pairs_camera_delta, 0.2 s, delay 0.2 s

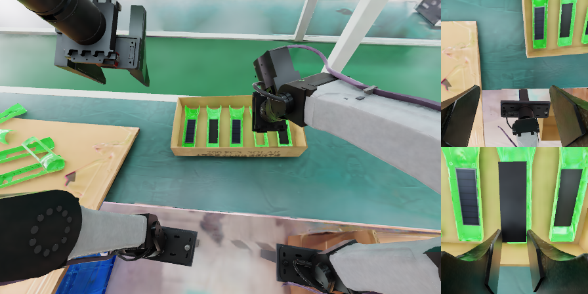R 124 -60 530, 1 -8 100, 100 0 -1, 30. L -189 -136 346, 7 3 100, 99 9 -7, 87. Camera 549, -2 -47 -88

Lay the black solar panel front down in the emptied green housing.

R: position x=+1 y=+8 z=+14 rotation rx=-2.5 ry=-0.1 rz=-1.2 grip=-7 | L: position x=+0 y=+0 z=+0
